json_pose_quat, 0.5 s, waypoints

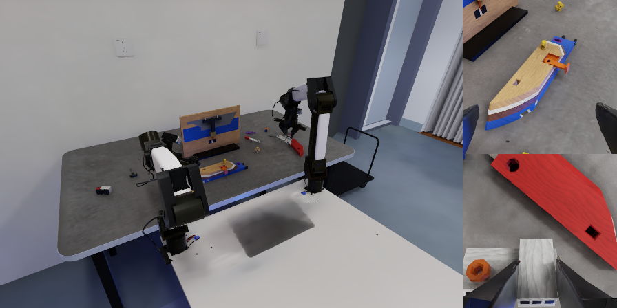R 322 -430 85, 16 -20 -97, -92 -37 -8, 26. L 208 164 172, 44 -76 -48, -86 -50 0, 88. Camera -577 430 666, 75 -43 -49, -50 -87 0
{"right": {"position": [0.322, -0.430, 0.085], "rotation": [0.038, 0.820, -0.558, 0.124], "gripper": 0.026}, "left": {"position": [0.208, 0.164, 0.172], "rotation": [0.253, 0.746, -0.430, 0.441], "gripper": 0.088}}

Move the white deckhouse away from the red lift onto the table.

{"right": {"position": [0.337, -0.414, 0.088], "rotation": [0.118, 0.847, -0.439, 0.276], "gripper": 0.000}, "left": {"rotation": [0.255, 0.746, -0.428, 0.442]}}
